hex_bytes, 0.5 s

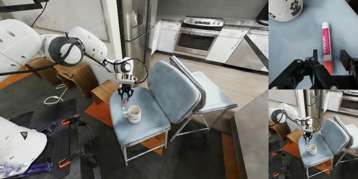R -89 658 532, -11 80 -59, -99 0 17, 47. Camera 695, -1 71 70, 100 1 0

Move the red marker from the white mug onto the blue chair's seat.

92B8005497F87F97FE000
